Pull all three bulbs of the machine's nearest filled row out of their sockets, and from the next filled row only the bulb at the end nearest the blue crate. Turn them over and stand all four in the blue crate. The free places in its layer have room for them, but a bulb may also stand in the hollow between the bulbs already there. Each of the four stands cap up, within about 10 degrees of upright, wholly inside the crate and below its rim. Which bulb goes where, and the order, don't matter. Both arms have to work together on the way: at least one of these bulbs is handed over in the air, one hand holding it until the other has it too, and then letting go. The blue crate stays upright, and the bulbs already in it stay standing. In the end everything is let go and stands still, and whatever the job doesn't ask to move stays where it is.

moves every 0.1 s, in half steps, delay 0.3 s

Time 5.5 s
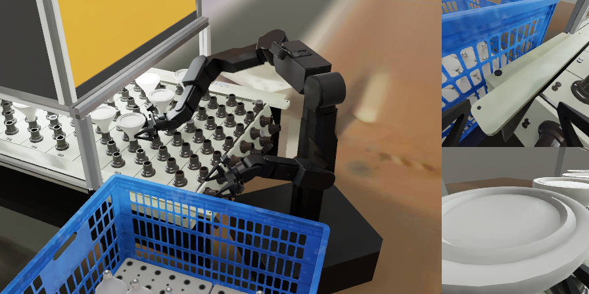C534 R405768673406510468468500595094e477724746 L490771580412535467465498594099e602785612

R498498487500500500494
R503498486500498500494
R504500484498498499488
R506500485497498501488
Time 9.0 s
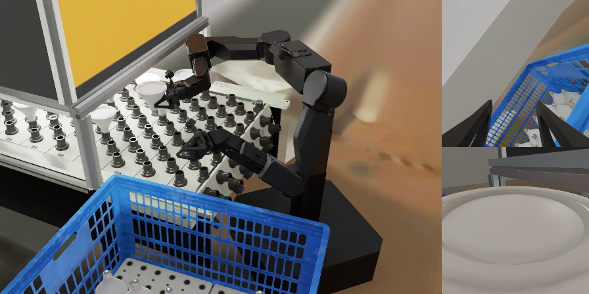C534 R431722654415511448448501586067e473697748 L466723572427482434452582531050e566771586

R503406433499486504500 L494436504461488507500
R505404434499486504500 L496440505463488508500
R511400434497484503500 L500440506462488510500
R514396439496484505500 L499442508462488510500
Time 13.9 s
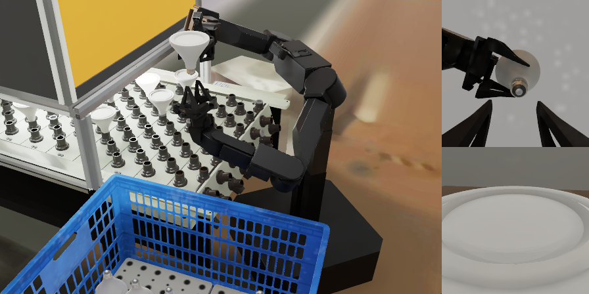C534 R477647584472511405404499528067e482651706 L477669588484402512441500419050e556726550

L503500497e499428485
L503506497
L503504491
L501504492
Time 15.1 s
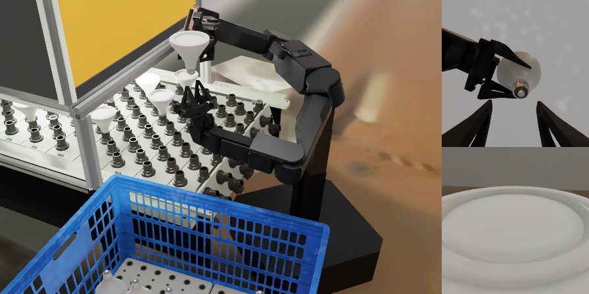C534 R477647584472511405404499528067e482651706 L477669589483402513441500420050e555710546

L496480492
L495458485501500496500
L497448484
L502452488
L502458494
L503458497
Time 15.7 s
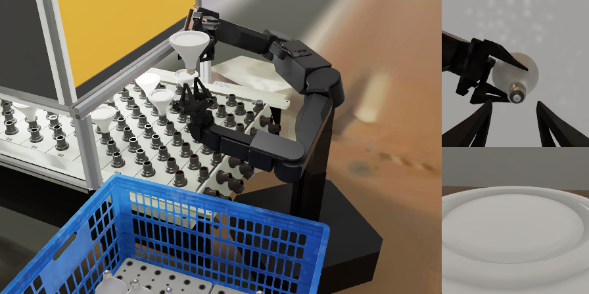C534 R477647584472511405404499528067e482651706 L476665588481403512440502420050e556708546

L504472499e500502500
L504484499
L504496501501500503494
L501502504500502500494
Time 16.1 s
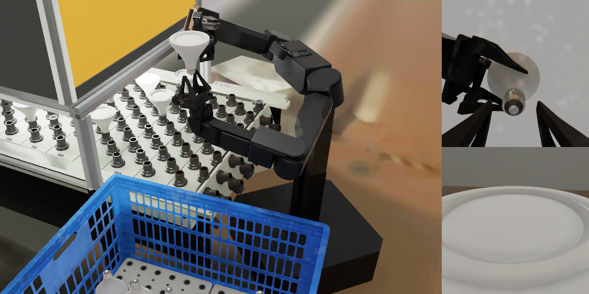C534 R477647584472511405404499528067e482651706 L476658587481403512441502420050e556705545

L501502504500502500488
L501502504500500500488
L501502503500500500488
L501502503500502500488
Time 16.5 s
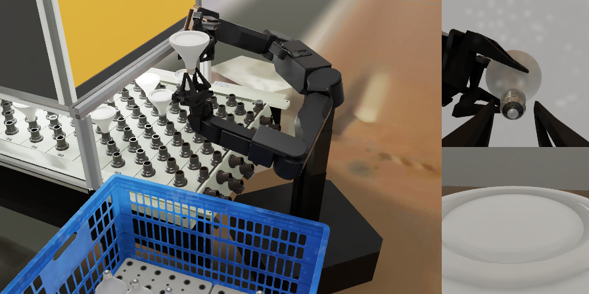C534 R477647584472511405404499528067e482651706 L477656586482402512441501419043e556704545

L501500503499500502488
L500500500499500502488
L500500500500500500488
L498500499500500500494
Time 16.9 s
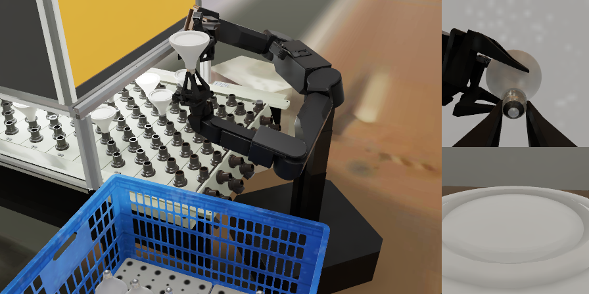C534 R477647584472511405404499528067e482651706 L477656586482402512441501419024e556705545

L501500498500500500494
L499500497500500500494
L501500498500500500504
hold
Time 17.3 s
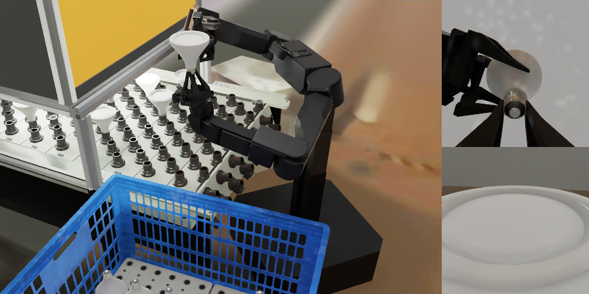C534 R477646584472511405404499528067e482651706 L477656586482402512441501419023e556705545

hold
R500500500500500500533
R500500500500500500533
R500502500500500500522
R500504500
R500506500
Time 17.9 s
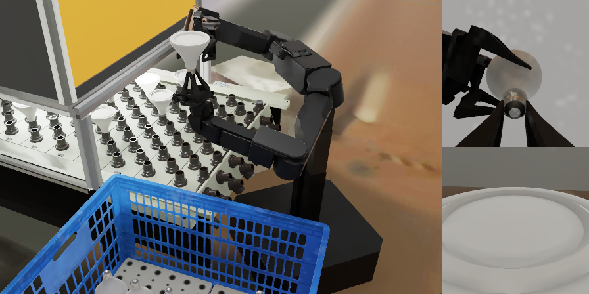C534 R477646584473511404404499528086e482651706 L477656586482402512440501420023e556705545

R500506500
R500506500
R506508524 L489506472511496493500
R514512548 L478512443522492487500
R519512554 L479514441522492487500
R517516553499496497500 L478516437522490487500
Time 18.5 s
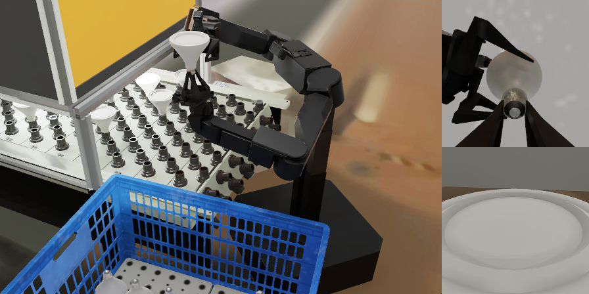C534 R477646585472510405404499528098e482651707 L477656586481402511441502419023e556705545

R510526555496498494500 L477516423524488486500
R503530550496500494500 L480514431519490488500
R491540548496500492500 L481518429522490487500
R488544545493500491500 L481522425524488486500
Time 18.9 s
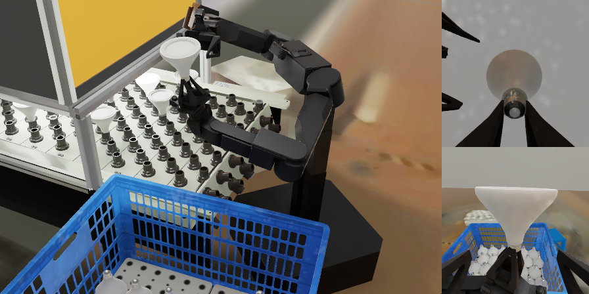C534 R477647595471509405404501529098e480652715 L472659576472404495445520419023e557707545

R485544541493502491500 L485520435519488488500
R475548540493504489500 L487524431522490487500
R475548538490502488500 L488526428526490486500
R472548535491504488500 L491524433521488489500
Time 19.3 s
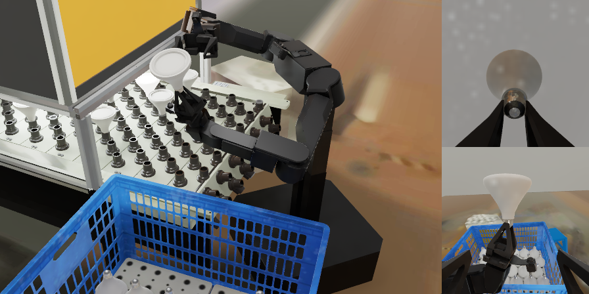C534 R474653604469506405405507531098e477659724 L468662564464409479453537420023e559709545

R466554534492506486500 L492528433519490488500
R471548534490504488500 L492532429524490487500
R472550535491504488500 L495532432521488489500
R467554537494508487500 L497534433521488489500
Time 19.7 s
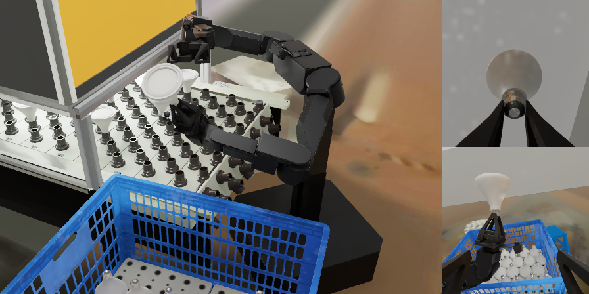C534 R467661611466501406407516534098e474669731 L465667553458417463461553425023e560710544

R473550539491508488500 L498536431524490487500
R476548536493506491500 L500534436521490489500
R475554540495508490500 L504538436522488487500
R474552542495508492500 L505542434524488487500
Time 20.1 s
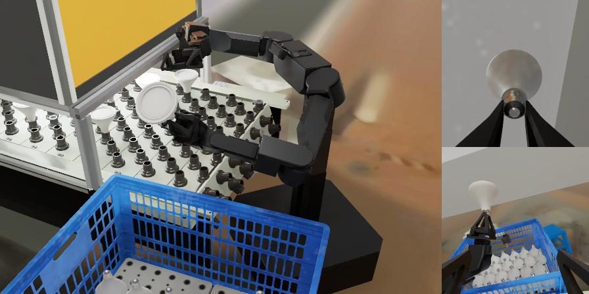C534 R460669617461497408411526537098e472678736 L463673541454428448470567432023e561712544

R482548538495506492500 L507536441521490489500
R476552542495510490500 L507542439523488489500
R480550544495510492500 L510544438525488490500
R483548541496508492500 L510542444521490489500
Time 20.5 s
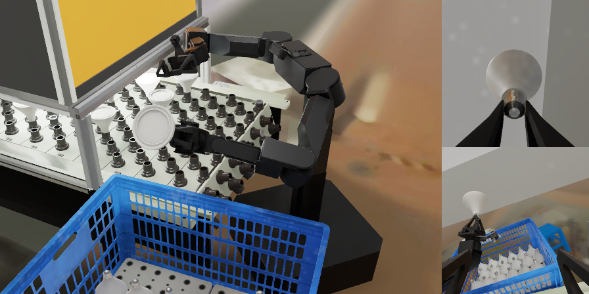C534 R454678625455496411415533542098e472686743 L463681530452441435481579442023e563713544

R482552543496510492500 L514544445521490489500
R485550546496510494500 L517546442525488490500
R489550543498508493500 L515542446522488491500
R485552546498510493500 L519544449522488491500
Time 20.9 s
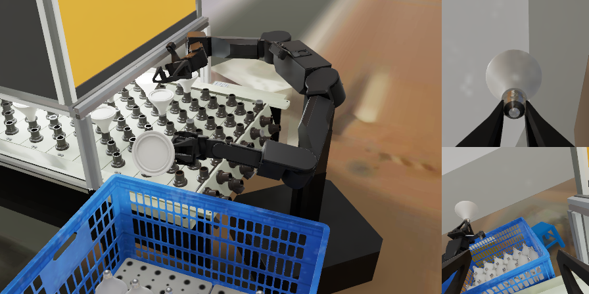C534 R448687633448495415420539547098e474693749 L463689521451457424491589455023e564714543

R489550547498512495500 L521548448525488490500
R492550544498510493500 L522544453522490491500
R494550547500510494500 L524546453522490491500
R492548550499510496500 L526550452525488490500
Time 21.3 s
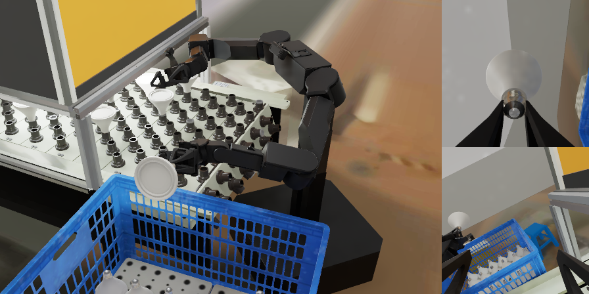C534 R444696641441494420426543552098e476699755 L465698513453474415500595470023e566715543

R495546547499510496500 L527546456522488491500
R497550550500512494500 L528548459524488492500
R501548549501510496500 L530550460526488493500
R502546548502510494500 L528544465522490493500
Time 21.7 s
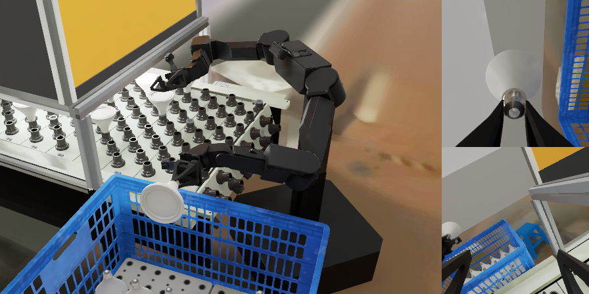C534 R441705651434496425432545557098e480704762 L468708506457492410509599486023e567717543

R500548551504512495500 L529548466522490491500
R507550551503510497500 L533550467526488493500
R507548550503510497500 L531544469524488494500
R506548553504510495500 L532546471524490494500
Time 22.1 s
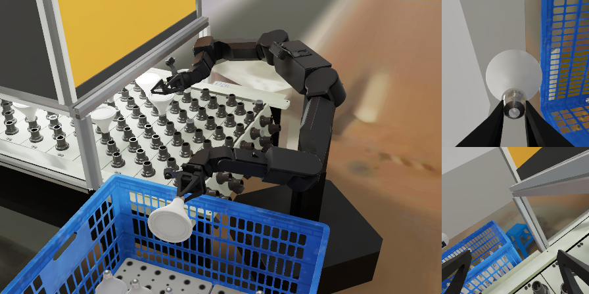C534 R439713660427498431439547564098e483707768 L472717500462509408515599504023e569718543

R510546553503510497500 L535550474528490493500
R511544551505510498500 L534544476524490494500
R513546552508510496500 L534542476524488494500
R517544553507510498500 L534546483527488495500
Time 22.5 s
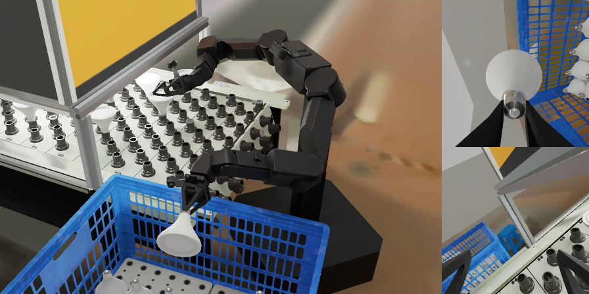C534 R438721671422499438445547569098e488709774 L476727497468528409519596522023e570719543

R515544552508510496500 L531542484523490496500
R517544553510510497500 L533544486525492496500
R521540554509510499500 L534544489529490496500
R523540553509510499500 L535536487523488496500
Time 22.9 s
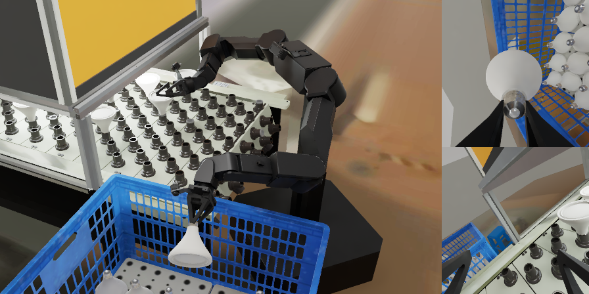C534 R439728681416502445452545575098e493709780 L481736495474544414522589540023e571720543

R524540556510510497500 L533534491524490498500
R529536555511508500500 L533540497529490498500
R527536555511508500500 L532534493525490496500
R529536555513508498500 L531534496526490499500
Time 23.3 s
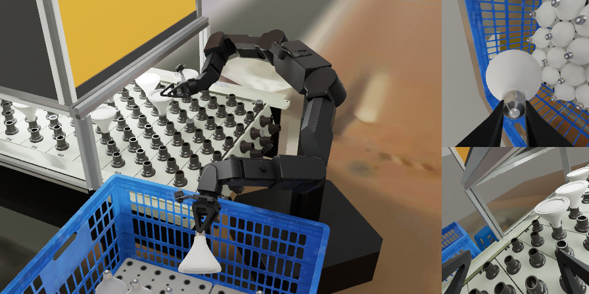C534 R440735693412505453459541582098e498709785 L486744495480560422522580556023e573722543

R533532557513508498500 L532534501528490500500
R534528553513508500500 L530532500524492498500
R538526554515508501500 L530528500524490498500
R542524554516506502500 L528526504527490501500
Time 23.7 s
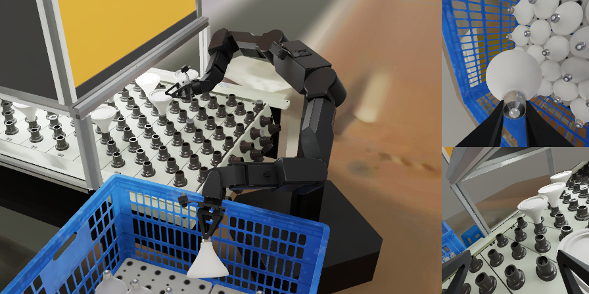C534 R444741704408507460465534587098e503707790 L490750496484574434520568571023e574723543

R540522553517506500500 L525524503525492501500
R540522553519504501500 L528524506527490501500e515490493
R543520552520504503500 L526522510531488503500e518488492
R539522550519504501500 L530518500520492499500
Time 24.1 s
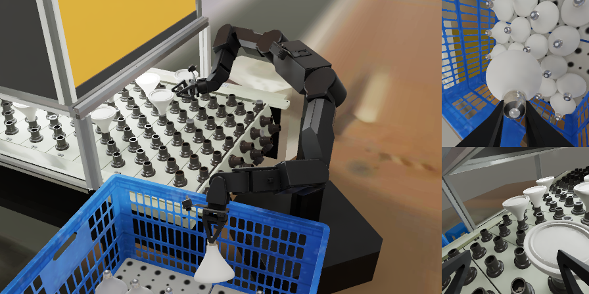C534 R449745716406508468471524593098e508704795 L494756498486584448517554583023e576724543

R530532541519502501500 L524520509525492501500
R521538542520504503500 L520520520533490503500
R504556531515504499500 L520514516533488508500e518486492
R484560522511504498500 L516510514531490509500e521476489
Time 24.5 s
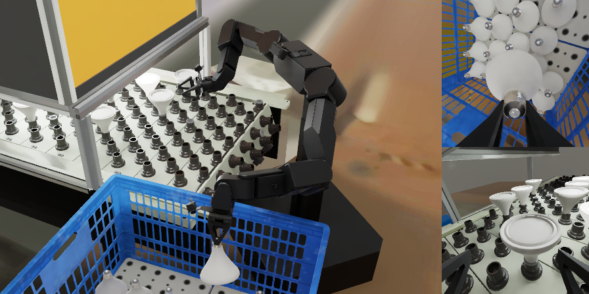C534 R455748726404508473474510596098e512700798 L498759501487592464511537592023e578723542

R474552512508502501500 L525508501520494499500
R489536502 L516504497511494500500
R490530503 L506502502508496501500
R490526498 L504502508512498502500e510472491
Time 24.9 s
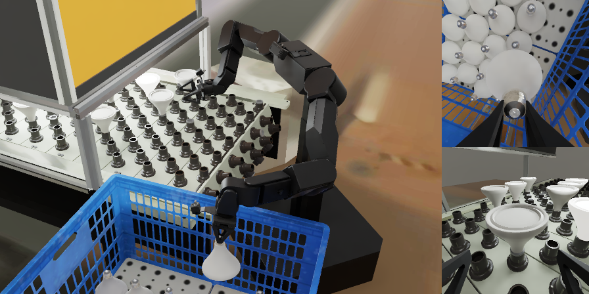C534 R454755731403509475476502597098e512702798 L500762506483597485505516599023e581722541

R487530495 L504500508513496505500e512466490
R491526497 L518500492503496497500
R492524499 L512498496506496500500
R494522500 L503500503508498501500
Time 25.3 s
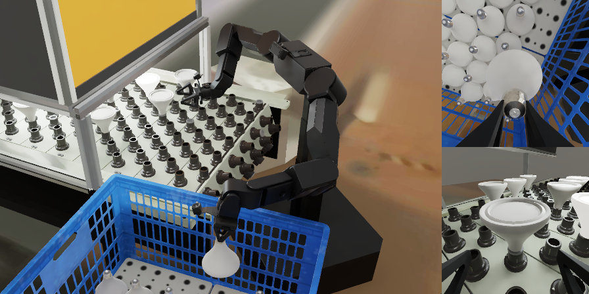C534 R451760730403509476476501597098e510705796 L500763508481598494503507600023e582721540

R495524496 L503500503508498501500e505470493
R495524496 L503502503508496501500e507464492
R497520497 L514498492
R500514500 L509496493
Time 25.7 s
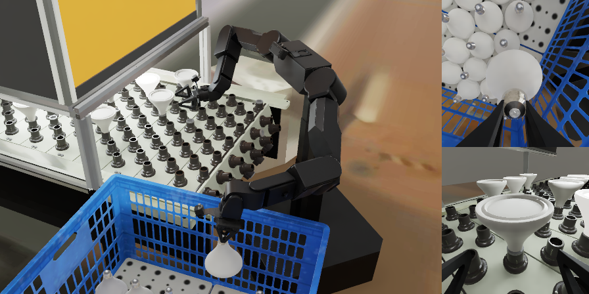C534 R449762730403509476476501597098e509706795 L501763509480598498501502600023e583718539

R502512501 L501496498
R504510499
R504510499 L497496501
R505510498 L500496500
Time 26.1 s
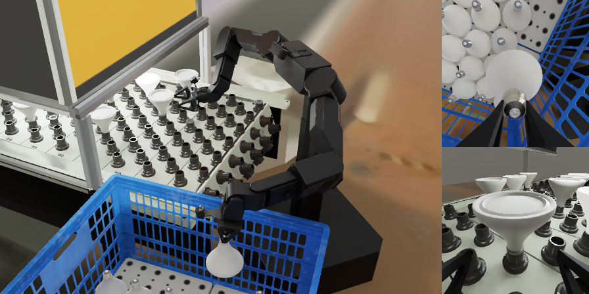C534 R448764730403509476476501597098e508708794 L503763508481598499499501600023e584714539

R505510498
R503508499
hold
hold
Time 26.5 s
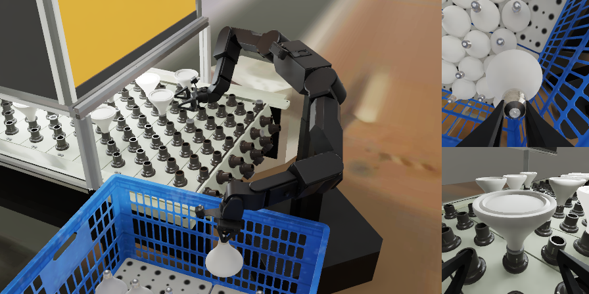C534 R448764730403510476476501597098e508708794 L502763509481598500500500600023e584714539

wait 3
L497502503502502501500e498500499
L491512507501504503500e494498500
L482524515499508502500e485494501
L479540522501512498500e476492502
